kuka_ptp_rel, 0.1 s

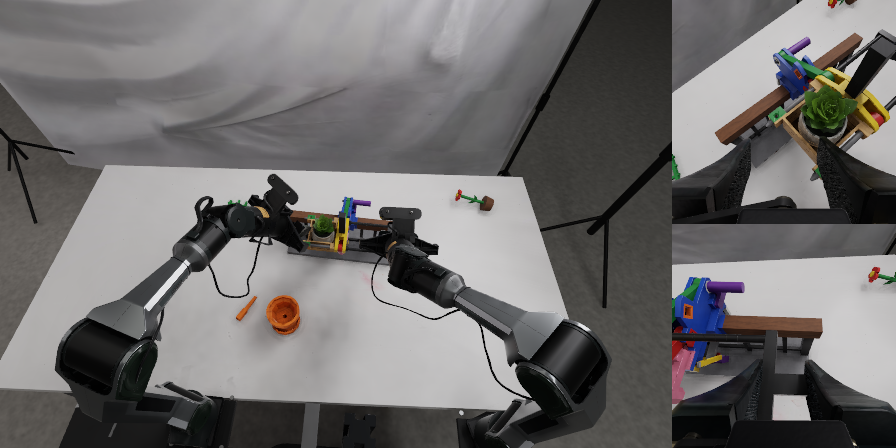R joints 28 96 -64 -52 40 81, 372 -95 191, 72 -1 -69, -3 -100 -2, 33. L joints -16 87 -64 -26 35 43, 370 126 238, 53 -43 -73, -67 -74 -6, 54. Camera -98 10 910, 57 4 -82, 6 -100 0

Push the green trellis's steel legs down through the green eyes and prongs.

R: GRIP(19.0)
L: PTP_REL {A1 1.65, A2 1.45, A3 0.01, A4 4.94, A5 -1.85, A6 -3.92}
L: GRIP(42.8)
